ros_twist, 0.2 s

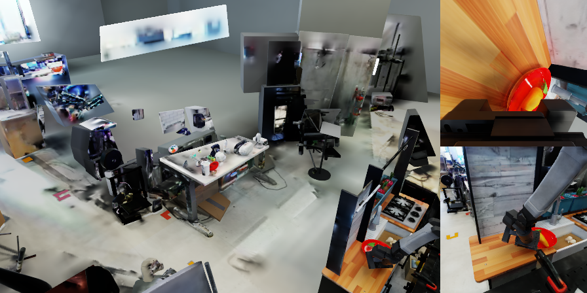R 444 61 133, 39 -44 -81, 59 -55 58, 34. Camera 295 1574 1551, 62 -62 -49, -71 -71 0

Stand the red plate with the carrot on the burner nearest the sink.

twist: {linear: {x: 0.000, y: 0.001, z: -0.002}, angular: {x: -0.01, y: 0.00, z: -0.02}}
gripper: {position: 0.034}
